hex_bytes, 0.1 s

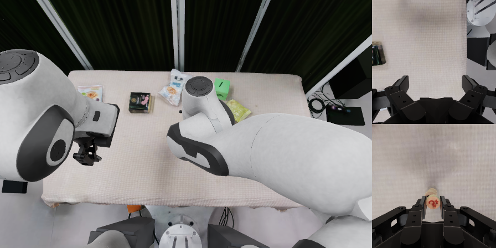R 43 757 263, 1 100 -2, -14 -2 -99, 22. L -225 545 157, -1 100 -3, -11 -3 -99, 85. Camera 841, 1 93 36, 100 -2 0

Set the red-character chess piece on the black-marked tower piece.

7FF7FE822800800800FFF800800800800800800003
